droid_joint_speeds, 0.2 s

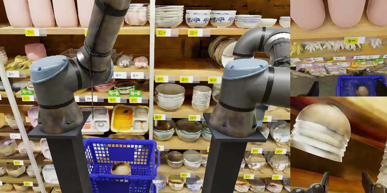R joints -113 -170 -102 72 129 149, 600 -519 -120, 92 30 -27, -37 88 -30, 54. L joints -45 -52 -109 -86 71 42, 371 363 440, 49 2 -87, -2 -100 -3, 87. Camera -575 -18 399, 90 3 -44, 3 -100 0

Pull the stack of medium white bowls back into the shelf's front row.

[0.06, -0.09, 0.19, 0.05, -0.03, 0.11, 0.37, 0.00, 0.00, 0.00, 0.00, 0.00, 0.00, 0.00]
